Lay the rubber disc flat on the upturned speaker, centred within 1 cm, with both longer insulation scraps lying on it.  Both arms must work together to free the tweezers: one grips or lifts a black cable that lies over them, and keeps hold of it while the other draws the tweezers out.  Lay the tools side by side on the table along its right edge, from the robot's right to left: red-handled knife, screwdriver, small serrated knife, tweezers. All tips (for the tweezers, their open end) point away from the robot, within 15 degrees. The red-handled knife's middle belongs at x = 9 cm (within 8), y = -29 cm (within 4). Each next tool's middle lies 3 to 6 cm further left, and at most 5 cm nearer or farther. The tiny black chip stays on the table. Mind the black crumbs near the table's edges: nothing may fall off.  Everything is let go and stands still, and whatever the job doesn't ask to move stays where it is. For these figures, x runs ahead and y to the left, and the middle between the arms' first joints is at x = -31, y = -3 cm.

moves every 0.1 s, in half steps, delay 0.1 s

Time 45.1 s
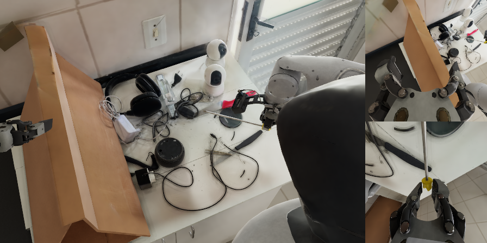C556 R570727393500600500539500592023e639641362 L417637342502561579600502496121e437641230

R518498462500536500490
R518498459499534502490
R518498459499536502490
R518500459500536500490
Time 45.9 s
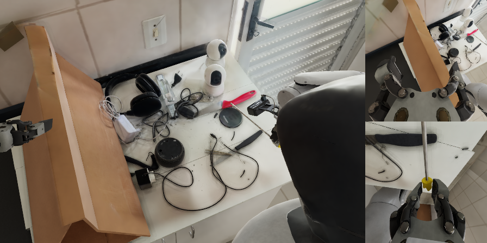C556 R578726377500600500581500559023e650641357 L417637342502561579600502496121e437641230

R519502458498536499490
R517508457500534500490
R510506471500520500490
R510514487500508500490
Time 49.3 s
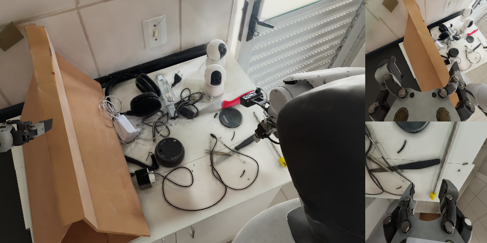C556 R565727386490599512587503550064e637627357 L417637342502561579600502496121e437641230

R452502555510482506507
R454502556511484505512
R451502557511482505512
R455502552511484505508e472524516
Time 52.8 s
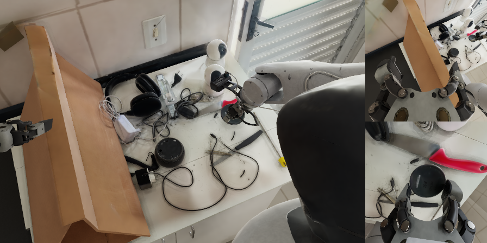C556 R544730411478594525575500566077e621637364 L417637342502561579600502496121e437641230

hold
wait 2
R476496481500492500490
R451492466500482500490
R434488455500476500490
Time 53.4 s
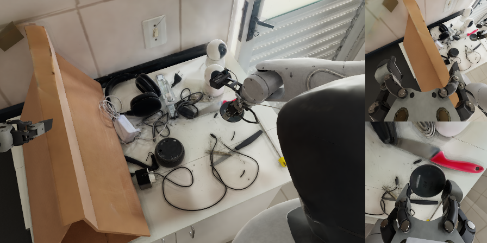C556 R541728409477594525573500569077e621635363 L417637342502561579600502496121e437641230

R458490472500486500490
R459490475500486500490
R449490469500482500490
R434488458502478501490e468512502
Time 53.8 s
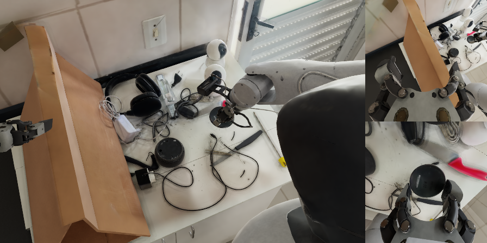C556 R532726403474594521564500577077e615634363 L417637342502561579600502496121e437641230

R457494474502486501490e482514503
R457496471499486502490
R448494466500482500490
R433492457500478500490
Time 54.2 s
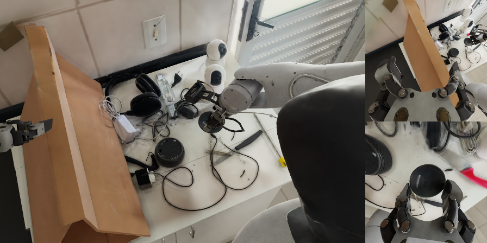C556 R523724396471594518555500584077e610635363 L417637342502561579600502496121e437641230

R457496474500486500490
R457498474500488500490
R448498466500484500490
R434496455502480501490e455520496
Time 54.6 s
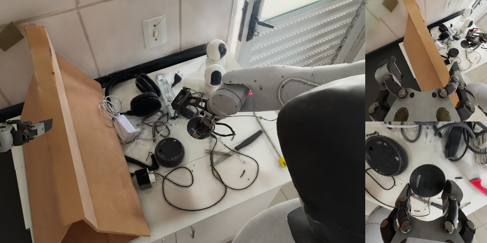C556 R513724390470594515546501589077e603636362 L417637342502561579600502496121e437641230

R458498472502488501490e475518499
R458500470499488502490
R450500467500486500490
R442500460500484500490
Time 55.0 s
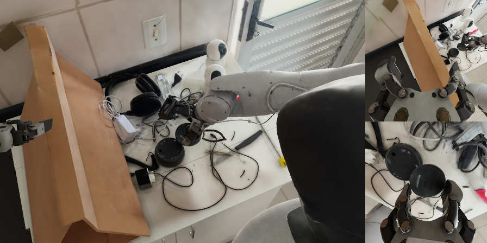C556 R503723384468594512537500593077e597638361 L417637342502561579600502496121e437641230

R455500470500488500490
R467508480500490500490
R474514484502492501490
R479516485500494500490
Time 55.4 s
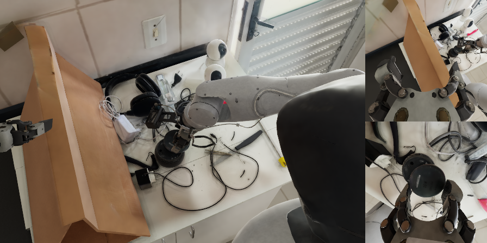C556 R495724378467594509529501596077e590640359 L417637342502561579600502496121e437641230

R481514489500494500490e485522498
R485510493e488520500
R487508490
R489506491500496500490
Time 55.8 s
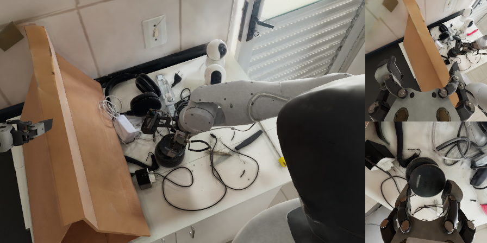C556 R492727376467594508526501597077e587643359 L417637342502561579600502496121e437641230

R488506493
R490506494
R490508494500498500490
R494504499
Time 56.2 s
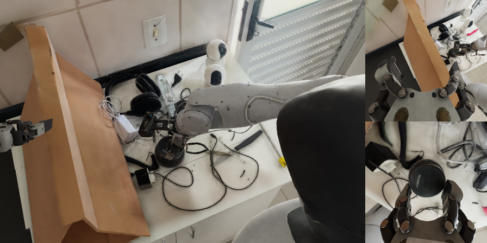C556 R490728375467594508524501597077e585644358 L417637342502561579600502496121e437641230

hold
hold
hold
R498502499500498500514
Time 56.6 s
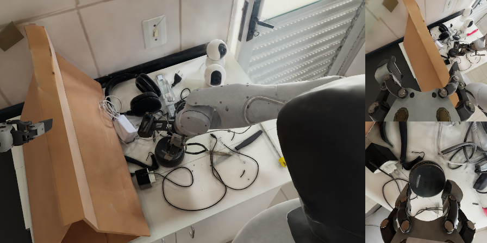C556 R490728375467594508524501597077e585645358 L417637342502561579600502496121e437641230

R498502499500498500514
R500500500500500500510
hold
hold
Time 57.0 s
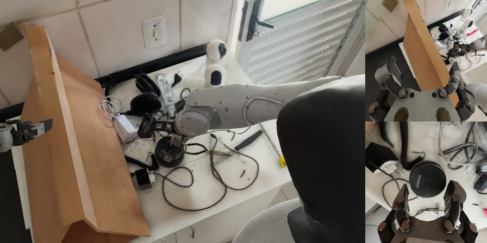C556 R490728375467594507524501597089e585644358 L417637342502561579600502496121e437641230

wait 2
R517470515503496495500
R533442530503490490500
R545456546506488490491
R551486554507488488491
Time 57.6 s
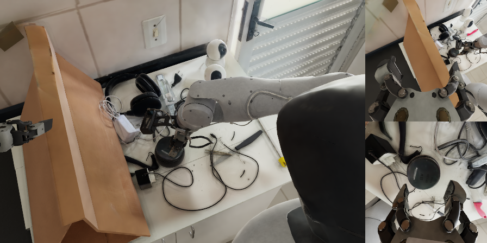C556 R494722378471595507518498598088e586641358 L417637342502561579600502496121e437641230

R559504552505486484493
R557504553504486486491e521508512
R556502555506488487492e522512513
R554506549504488486495
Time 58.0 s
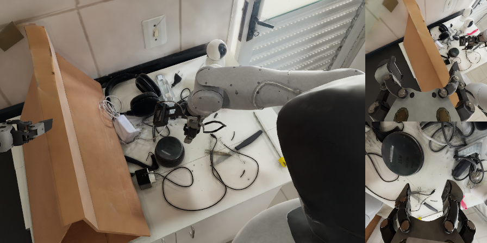C556 R506722388480598509507493599076e590640359 L417637342502561579600502496121e437641230

R554506549504486486492
R558506551505486484492
R559506552505486484495
R557504553506486487492
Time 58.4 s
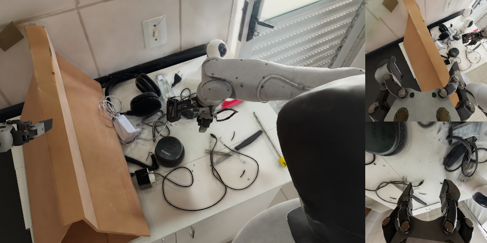C556 R517723398490599510495489599067e593641361 L417637342502561579600502496121e437641230

R557504553506486487492
R558504551505488484495
R558504551505488484492
R556506550505486484492
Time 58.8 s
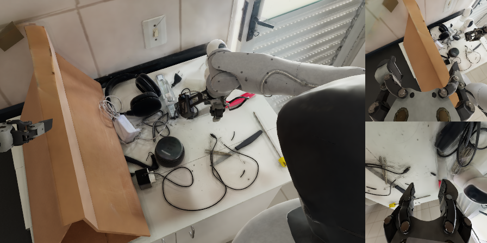C556 R529724409500599514481487597057e595642362 L417637342502561579600502496121e437641230

R558508551505486484495
R559508550504486486492
R557506549506486487492
R552506545506488487495
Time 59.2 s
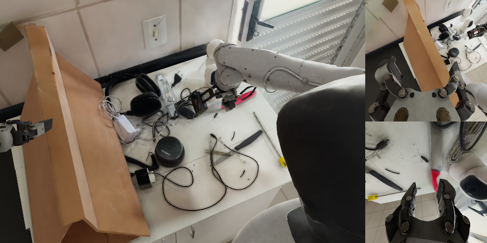C556 R539724418508598517470486594049e596643362 L417637342502561579600502496121e437641230

R535506528502494492500
R528506524501494494492
R528504524501492494492
R528504524501494494495
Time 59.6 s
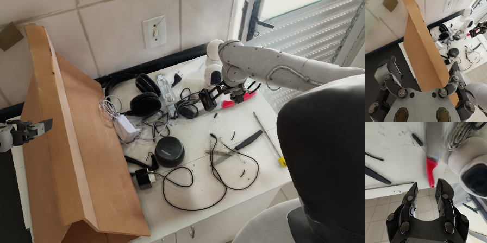C556 R546725424513597520463485592041e597643363 L417637342502561579600502496121e437641230

R522504518501496494500
R518504513
R514504511500496496500
R513502510
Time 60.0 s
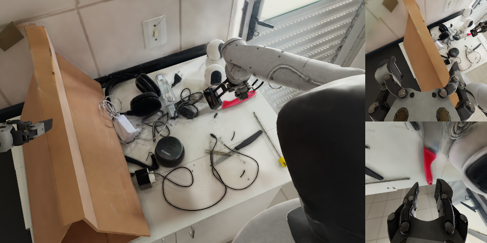C556 R550725428516596522460486591039e598644363 L417637342502561579600502496121e437641230

R509504508
R509504508501498498500
R512504507500496496500
R510502506
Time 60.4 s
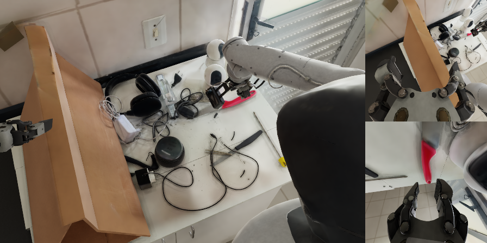C556 R552725430517596523458486590039e598645363 L417637342502561579600502496121e437641230

R505502503
hold
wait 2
R505532508504504493500
R510560515506506487500
